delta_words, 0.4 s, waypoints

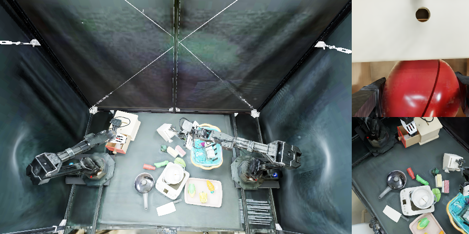R 29 966 369, -76 59 26, -33 -1 -94, 0. L -346 1154 415, 8 94 33, 97 0 -24, 49. Camera 1229, 2 89 45, 100 -2 0

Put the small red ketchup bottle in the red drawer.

R right 0 tipaway 0 open 1 L right 1 down 13 away 8 tipaway 0 open 12
